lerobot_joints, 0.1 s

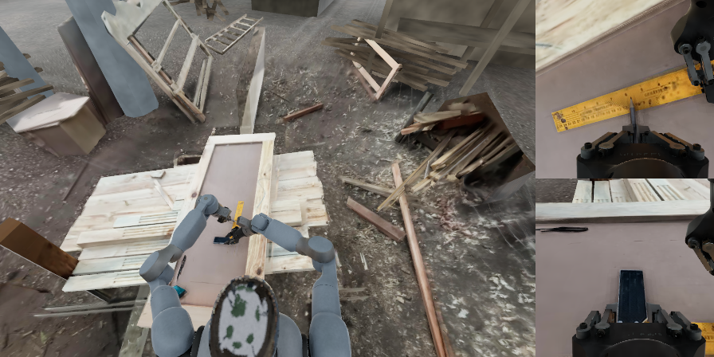R joints 12 84 -69 54 55 -18 -36, 541 222 23, 1 69 -72, 100 -4 -3, 38. L joints 2 -56 23 -63 27 -1 71, 669 218 36, 30 -19 -93, -88 32 -35, 7. Camera -73 -46 1265, 66 4 -75, 6 -100 0
{"right_j1.pos": 12.0, "right_j2.pos": 84.1, "right_j3.pos": -69.2, "right_j4.pos": 54.4, "right_j5.pos": 54.9, "right_j6.pos": -17.9, "right_j7.pos": -35.6, "right_grip.pos": 37, "left_j1.pos": 2.4, "left_j2.pos": -56.3, "left_j3.pos": 23.4, "left_j4.pos": -63.0, "left_j5.pos": 27.4, "left_j6.pos": -0.7, "left_j7.pos": 70.5, "left_grip.pos": 7}

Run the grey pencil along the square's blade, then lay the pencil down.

{"right_j1.pos": 12.0, "right_j2.pos": 84.1, "right_j3.pos": -69.2, "right_j4.pos": 54.4, "right_j5.pos": 54.9, "right_j6.pos": -17.9, "right_j7.pos": -35.6, "right_grip.pos": 0, "left_j1.pos": 2.9, "left_j2.pos": -55.2, "left_j3.pos": 23.5, "left_j4.pos": -65.0, "left_j5.pos": 26.4, "left_j6.pos": -0.2, "left_j7.pos": 72.7, "left_grip.pos": 0}
